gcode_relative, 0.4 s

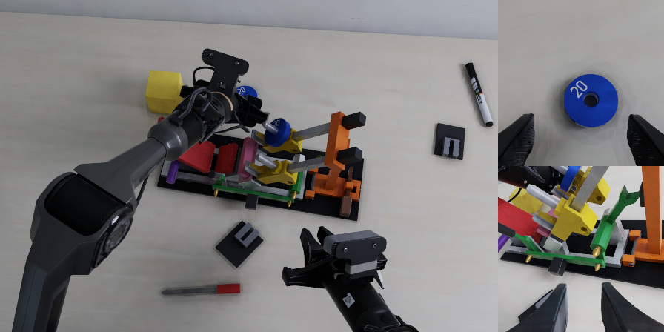R 252 -92 132, 77 43 -46, 31 -90 -32, 24. L 533 68 51, 62 -16 -76, -26 -97 0, 69. Camera -1 -14 951, 40 4 -91, 10 -99 0

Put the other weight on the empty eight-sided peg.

T1 G91 G1 X0.0 Y0.0 Z0.0 A0.0 B0.0 C0.0 S24.6
T2 G91 G1 X8.3 Y-5.3 Z4.5 A1.4 B4.2 C0.7 S70.2
